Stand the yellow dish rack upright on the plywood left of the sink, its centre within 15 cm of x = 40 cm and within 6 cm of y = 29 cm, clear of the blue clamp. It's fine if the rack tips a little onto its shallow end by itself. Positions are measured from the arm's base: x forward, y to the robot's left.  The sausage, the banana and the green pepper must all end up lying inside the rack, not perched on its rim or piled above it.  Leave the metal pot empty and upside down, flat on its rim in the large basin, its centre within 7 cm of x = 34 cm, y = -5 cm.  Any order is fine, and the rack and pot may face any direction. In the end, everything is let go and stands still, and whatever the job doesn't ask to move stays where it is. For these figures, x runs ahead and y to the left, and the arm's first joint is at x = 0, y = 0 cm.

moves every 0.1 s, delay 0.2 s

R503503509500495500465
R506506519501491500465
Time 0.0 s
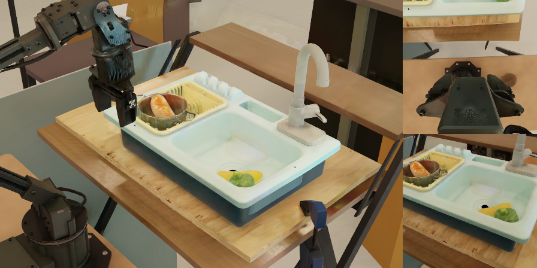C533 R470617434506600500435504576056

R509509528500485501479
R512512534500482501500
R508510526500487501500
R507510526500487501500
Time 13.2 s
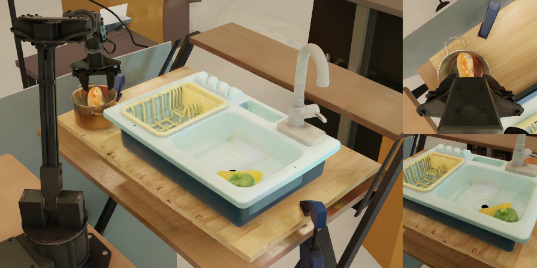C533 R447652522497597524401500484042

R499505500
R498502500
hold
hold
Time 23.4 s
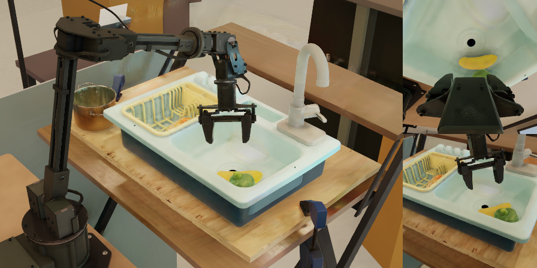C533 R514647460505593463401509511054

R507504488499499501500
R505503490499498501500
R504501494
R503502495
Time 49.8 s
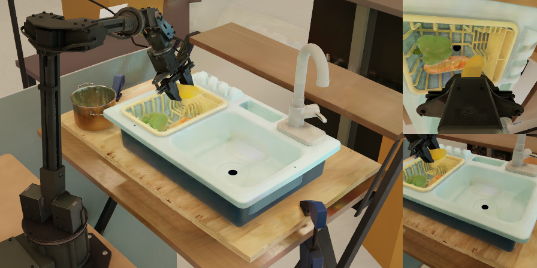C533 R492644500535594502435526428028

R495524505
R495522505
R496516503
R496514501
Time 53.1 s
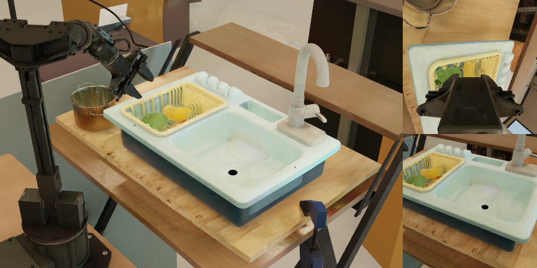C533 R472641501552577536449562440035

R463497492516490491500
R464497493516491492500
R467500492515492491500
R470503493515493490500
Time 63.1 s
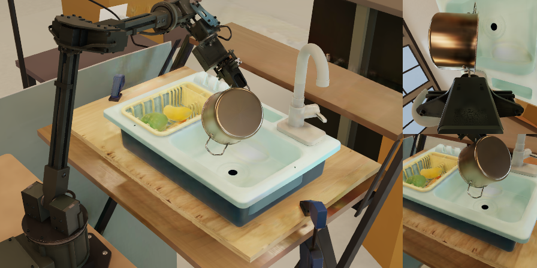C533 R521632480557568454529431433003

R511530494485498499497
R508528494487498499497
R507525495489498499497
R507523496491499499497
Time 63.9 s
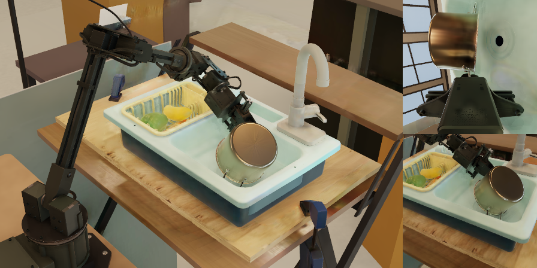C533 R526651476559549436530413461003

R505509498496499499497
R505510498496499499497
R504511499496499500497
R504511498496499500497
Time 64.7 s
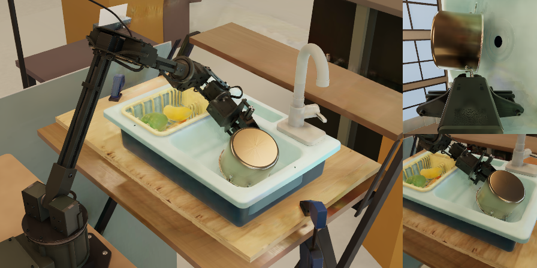C533 R528655475561544434530410468023

R502503500500500500507
R502503499
R502503500
R502503500
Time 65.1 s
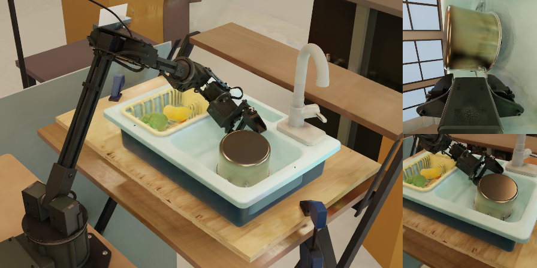C533 R528655475561544434529410467053

R501503500
R501502499
hold
hold
hold
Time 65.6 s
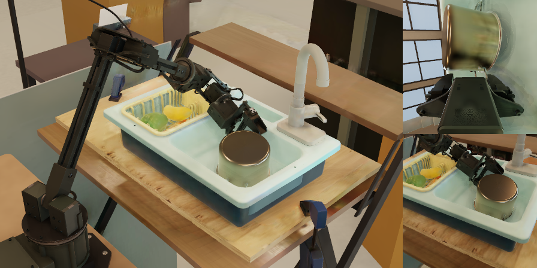C533 R528656475561544434530410468053

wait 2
R499498503504500503500
R498495506508499506500
R497491507512500510500
R496488508514500512500
R498479509516500510500
R497475507516500511500
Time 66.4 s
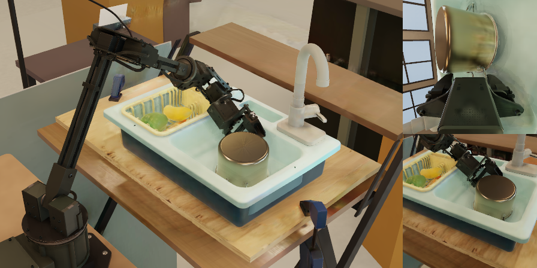C533 R527657476554556438540417460053

R495472506516500511500
R495470506516500511500
R489476512515499512478
R483481517514500512478
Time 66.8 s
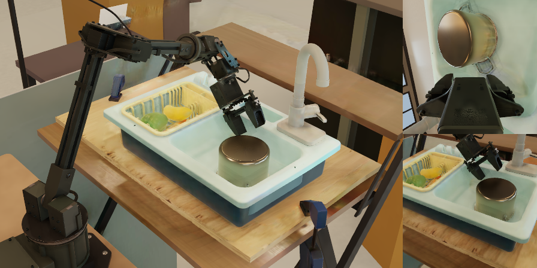C533 R525650479542577452552436444053

R477489523513499511488
R473494527512498511500
R478495521508498508500
R476495523508498508500
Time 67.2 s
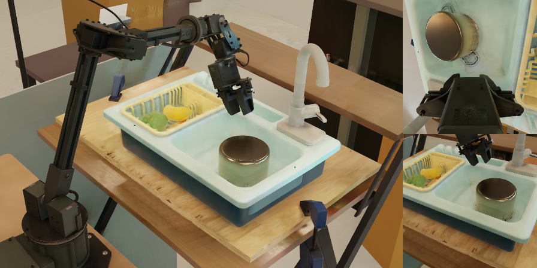C533 R520645485529591469560458432032

R472497526510498511500
R477497522508498509500
R476498522508498509500
R474498524509498510500
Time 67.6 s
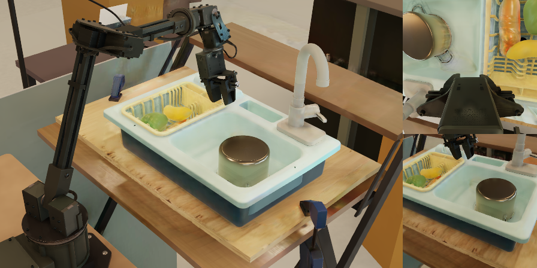C533 R511645495518597482565475428032

R476498522508498508500
R480503518506499506500
R483508514505499505500
R486509511503499504500
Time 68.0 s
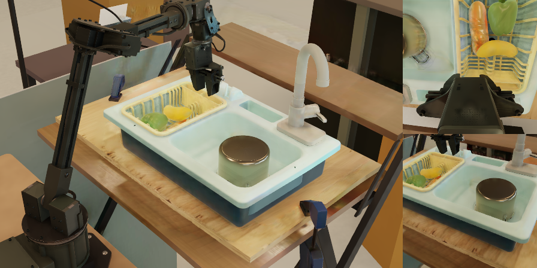C533 R504644502508599494567490427032

R488509510503499504500
R489509508502499504500
R490507506501499503500
R492507504
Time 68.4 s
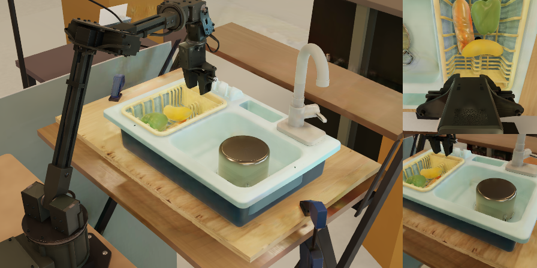C533 R500646506504600499567497426032

R492509503
R493510503
R493509502
R493506502
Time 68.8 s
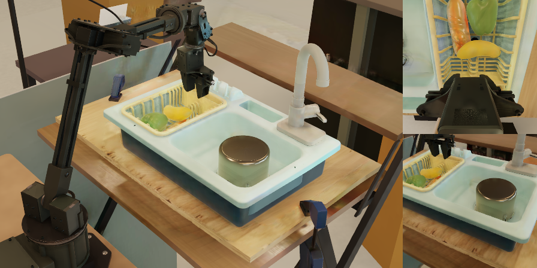C533 R499648507503600500568498426032

R494503502
R495503502
R495502502
R494502502
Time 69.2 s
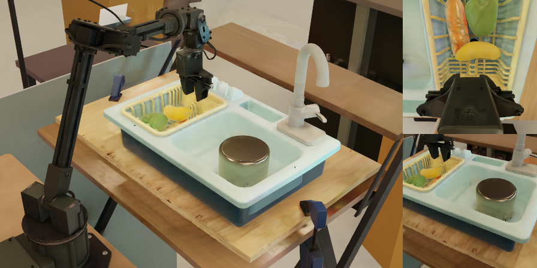C533 R499650507503600500568498426032

R495501502
R496502501
R497501500
hold
hold
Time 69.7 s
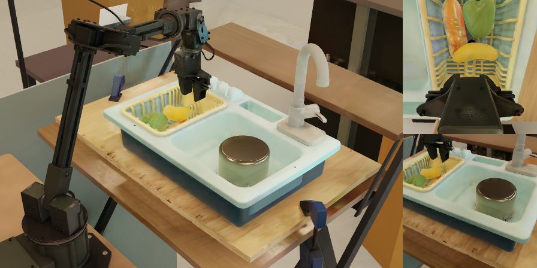C533 R498650508502600500568499427032

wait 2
R500504501
R500510501
R500517500
R499522500
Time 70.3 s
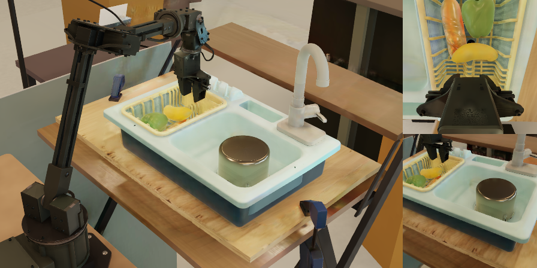C533 R498651508502600501568499427032

R499518499
R500511499
R500505500
R500504500
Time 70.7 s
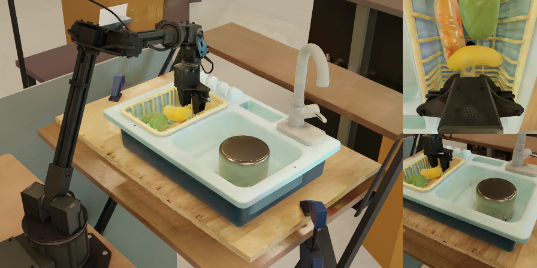C533 R497658508502600500568499427032

R500503500499500501468
R500501500499500501468
R499502500499499500480
R498502501499499500480
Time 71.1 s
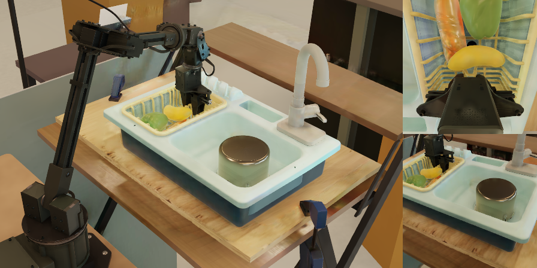C533 R498658508502600500568499426020

R499501501500499501480
R498495500
R499490500
R499476501
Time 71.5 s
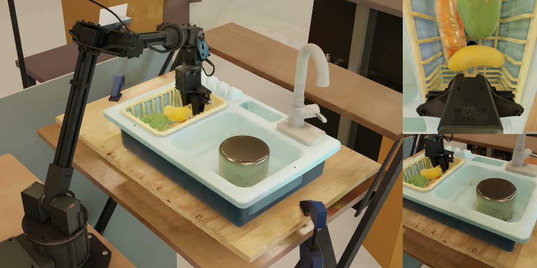C533 R498659508502600500568499426020

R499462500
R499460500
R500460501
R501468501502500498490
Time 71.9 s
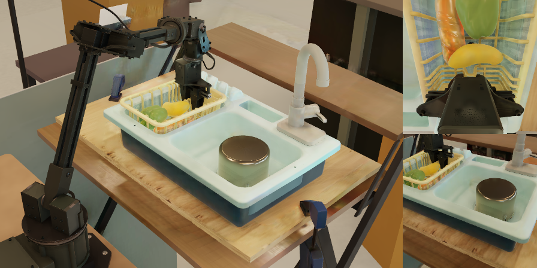C533 R497653508499600496568498426020

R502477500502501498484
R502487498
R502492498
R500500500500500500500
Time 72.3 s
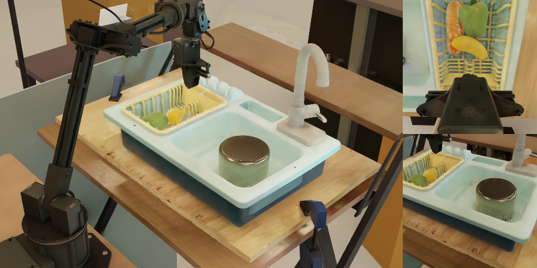C533 R497645509500600498568499427000

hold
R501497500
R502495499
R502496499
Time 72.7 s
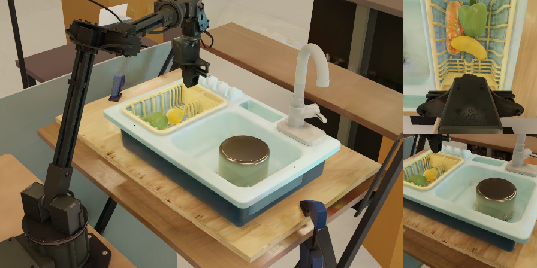C533 R497644509500600498568499427000

R503501498501501499532
R505506497501501499532
R506512496500501500522
R508516496500502499500
R507518496
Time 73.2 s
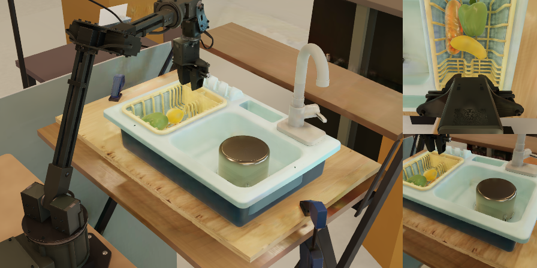C533 R497645509500600498568499427029

R507518496
R507513495
R505511496
R504511498
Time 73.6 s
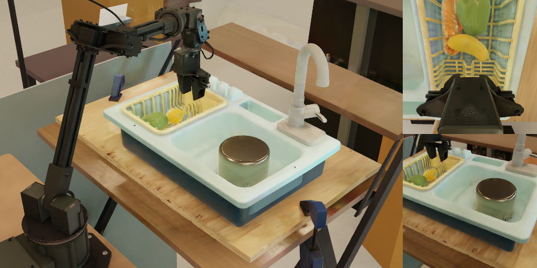C533 R497651509501600499568499427031

R504512498501501499500
R504510498
R503506497
R503506498
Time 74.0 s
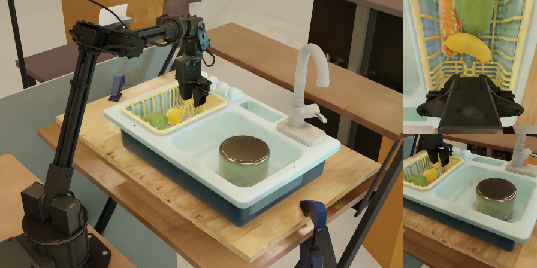C533 R498655510501600500568499427031

R502508499
R502509499
R502507498
R503505498
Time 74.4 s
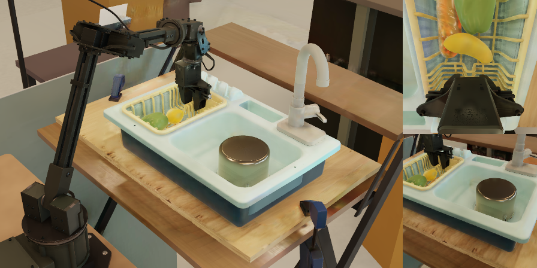C533 R498657510501600501568499427031

R503503498
R503502498
R502501498
R502502498
R502501499
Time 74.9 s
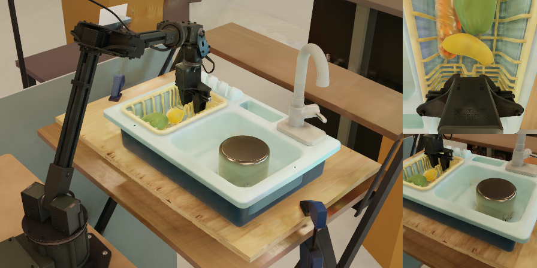C533 R498658510501600500568499427031

R502500499
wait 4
R500502500500499500500
R500502500
R500503500
R499504500
R500503500500499500468
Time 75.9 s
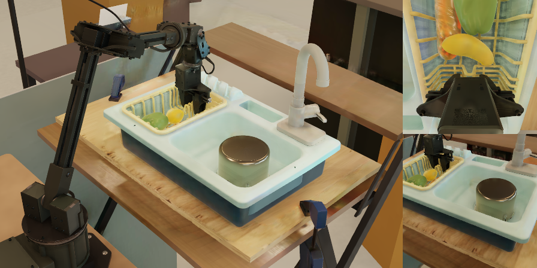C533 R498658510501600500568499427031

R500502500500499500468
R500501500500499500479
R500501500500499500479
R500501500500500500479
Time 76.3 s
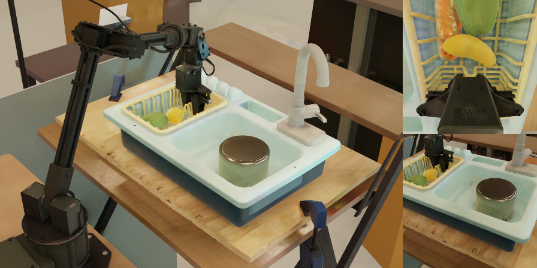C533 R498659510501600501568499426021

hold
R500499500
R500497500
R500495500
R500492500
R500493500
R501492501
R501489501
R500490500
R500491500
R501489501
R500491501
R500493501
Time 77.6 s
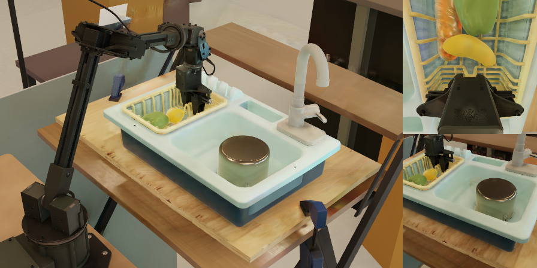C533 R498659509501600499568499426021

R500493500
R500493500
R500493500
R500494501
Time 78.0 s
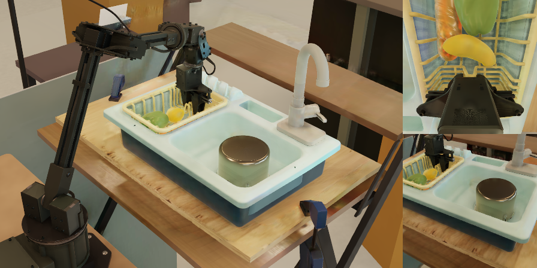C533 R498659509500600499568499426021

R500496500
R501496500
R500497500
hold
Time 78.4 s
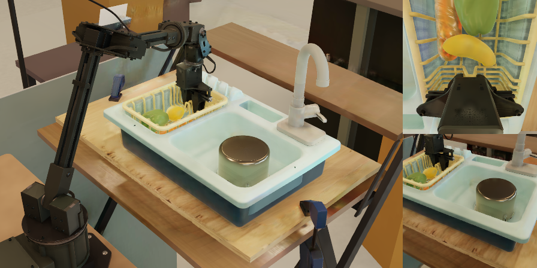C533 R498658510500600499568499426021

hold
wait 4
R500498500
R500495500
R499493501
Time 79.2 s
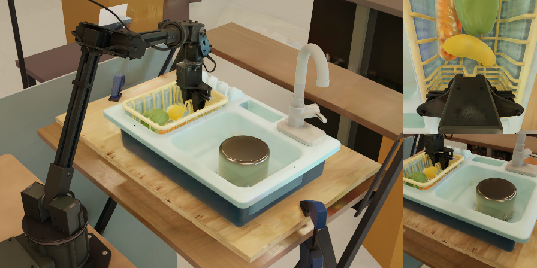C533 R498657509500600499568499426021

R500492501
R500493500
R500493500
R500493500
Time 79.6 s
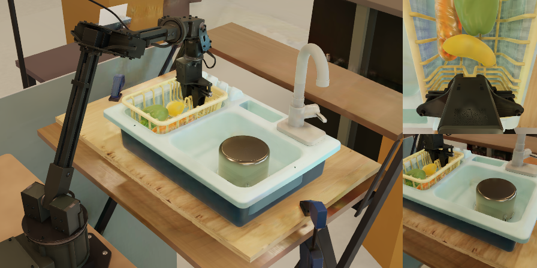C533 R498655509500600499568499426021

R500493501
R500494501
R500493500
R500494500
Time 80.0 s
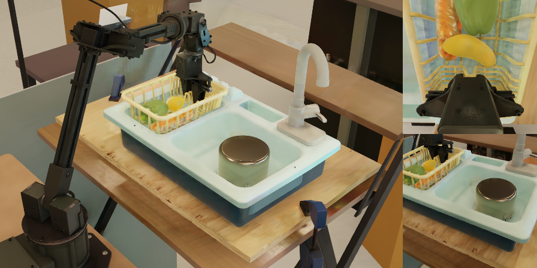C533 R498652509500600499568499426021

R500493500
R500493500
R500494500
R500493500
